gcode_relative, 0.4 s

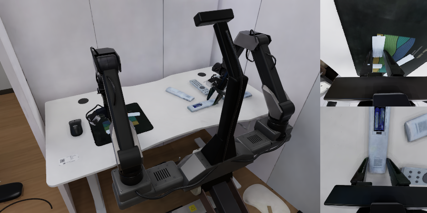R 332 -231 18, -5 50 -86, 100 9 0, 49. L 322 320 14, 0 -1 -100, 99 16 0, 27. Camera -472 418 694, 75 -31 -59, -39 -92 0

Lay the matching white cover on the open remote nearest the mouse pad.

T1 G91 G1 X-13.9 Y40.4 Z33.2 A-0.1 B0.1 C-12.3 S36.1
T2 G91 G1 X-2.0 Y-37.2 Z29.7 A-1.0 B-0.1 C-14.1 S20.6
